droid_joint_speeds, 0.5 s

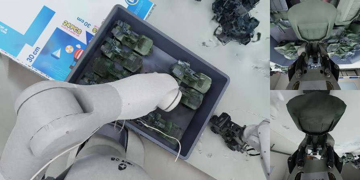R joints 63 -36 -93 -102 -9 -40 53, 334 -478 58, -7 -16 -98, 91 -41 0, 43. L joints -42 -98 44 -91 92 -33 38, 369 -29 131, 5 1 -100, 23 97 2, 27. Camera 273 104 956, 11 -11 -99, 34 -93 14

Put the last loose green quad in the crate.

[0.01, 0.00, 0.00, 0.00, -0.01, 0.00, 0.00, 1.00, 0.25, -0.02, 0.00, 0.04, 0.07, -0.04, -0.17, 1.00]
